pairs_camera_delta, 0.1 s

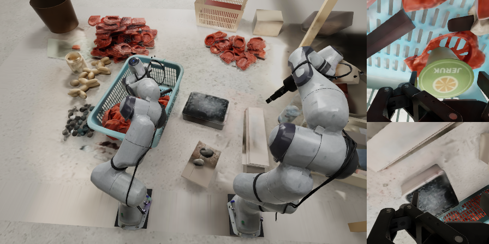R 464 -121 1034, -42 47 78, -69 40 -61, 88. L -293 -274 1482, 1 26 97, -100 -5 3, 88. Camera 1167, -1 -53 -85

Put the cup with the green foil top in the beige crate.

R: position x=+0 y=+0 z=+0 rotation rx=+0.0 ry=+0.2 rz=+0.1 grip=+1 | L: position x=+2 y=-7 z=+7 rotation rx=+0.6 ry=+0.6 rz=-0.3 grip=-40
